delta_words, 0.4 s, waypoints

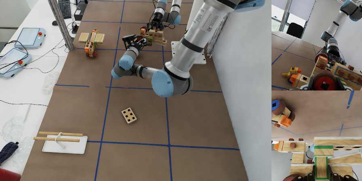R 121 791 1054, -28 28 -92, 95 -4 -31, 31. L 33 760 960, 31 19 93, 89 -40 -21, 52. Camera 1007, 0 82 58, 100 0 0

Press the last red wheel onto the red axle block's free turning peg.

R right 0 tipaway 0 close 31 L up 9 away 37 tipaway 4 tipright 2 close 40
